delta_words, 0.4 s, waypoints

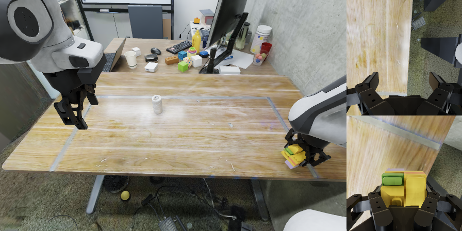R 467 548 316, 0 100 0, 33 0 -94, 61. L -229 321 309, 2 100 1, 2 1 -100, 85. Camera 626, 0 72 69, 100 -1 0

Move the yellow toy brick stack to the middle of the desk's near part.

R left 129 down 2 away 82 tipaway 0 close 40
